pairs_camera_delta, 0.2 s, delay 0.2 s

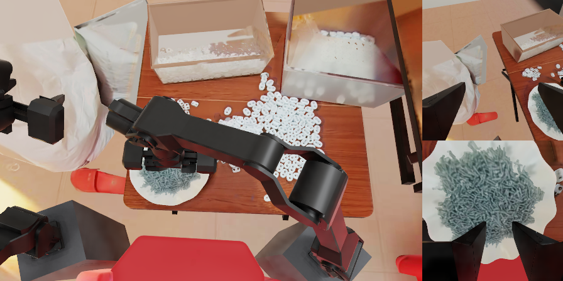R -81 57 740, 0 35 94, 100 5 -2, 30. L -293 -81 555, 21 -45 87, 95 30 -8, 86. Camera 774, 1 -35 -94

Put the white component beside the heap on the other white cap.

R: position x=+66 y=-118 z=+39 rotation rx=+8.7 ry=+5.6 rz=+11.5 grip=-1 | L: position x=+0 y=+0 z=+0
